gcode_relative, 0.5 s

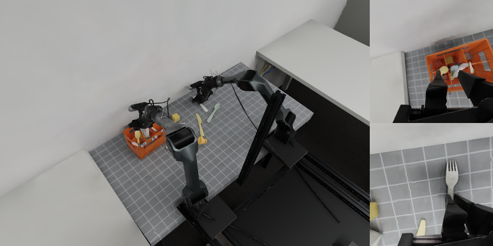R 490 -167 13, 26 -3 -96, -14 -99 -1, 12. L 441 282 185, 46 14 -88, -19 -95 -25, 41. Camera -286 585 1197, 47 -39 -79, -63 -78 0

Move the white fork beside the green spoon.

T1 G91 G1 X-18.7 Y3.9 Z32.2 A0.3 B0.3 C-1.1 S0.0
T2 G91 G1 X-54.0 Y-38.3 Z-16.4 A13.6 B12.6 C-31.4 S42.1
